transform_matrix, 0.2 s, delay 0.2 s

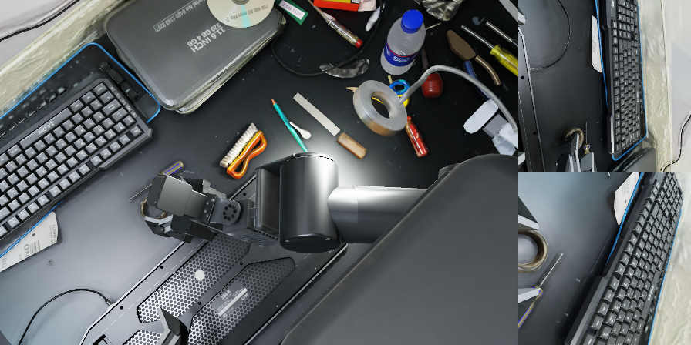R 386 72 34, 68 38 -63, 50 -86 2, 57. L 262 222 120, 81 -15 -57, -16 -99 2, 107. Camera 174 45 879, 16 -15 -98, -68 -73 0
right matrix: 0.539 0.503 0.676 0.386 0.334 -0.864 0.377 0.072 0.774 0.022 -0.633 0.034; gripper: 0.057
left matrix: 0.565 -0.161 0.809 0.262 -0.073 -0.987 -0.146 0.222 0.822 0.024 -0.570 0.120; gripper: 0.107

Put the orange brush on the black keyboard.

right matrix: 0.584 0.209 0.785 0.362 0.151 -0.977 0.148 -0.020 0.798 0.032 -0.602 0.051; gripper: 0.098
